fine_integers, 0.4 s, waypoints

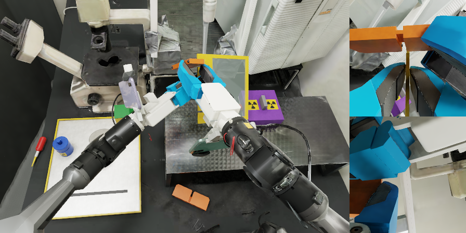R 405 -120 392, 93 20 -29, -13 96 25, 41. L 409 -152 344, 56 -82 9, -57 -31 76, 5. Camera -3 10 856, 50 -12 -86, -14 -99 6
40484,-12020,39248,543,18806,3322,4082,40908,-15192,34442,15746,-792,10413,500

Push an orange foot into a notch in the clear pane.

40288,-13126,39259,687,18677,3546,0,40895,-15167,34472,15695,-737,10325,0
